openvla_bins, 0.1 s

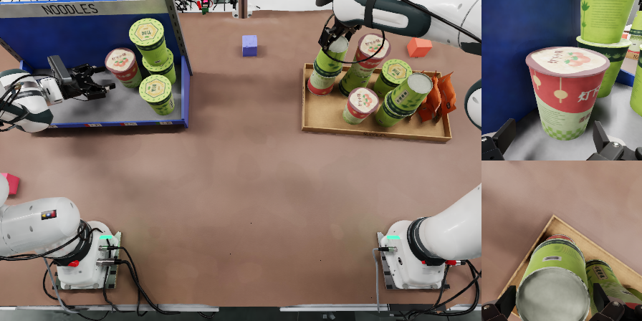R 317 -383 1005, 0 35 94, 86 -48 17, 90. L -475 -305 1091, 79 -38 48, 56 77 -32, 90. Camera 1034, -1 -35 -94

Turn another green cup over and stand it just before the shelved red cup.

128 128 128 128 128 128 255 128 128 128 128 128 128 255
